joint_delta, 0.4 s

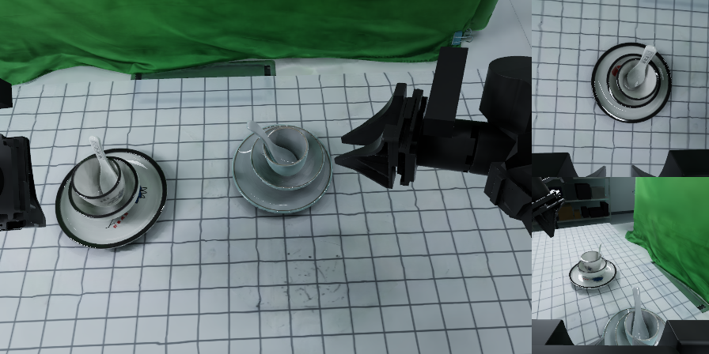R joints 11 87 61 -2 -55 -23, 368 -93 206, 35 90 -27, 93 -36 0, 31. L joints 4 83 83 -68 2 -2, 282 308 192, 37 0 -93, 8 -100 3, 27. Camera 93 19 676, 45 -1 -89, -2 -100 0

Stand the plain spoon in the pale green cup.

done
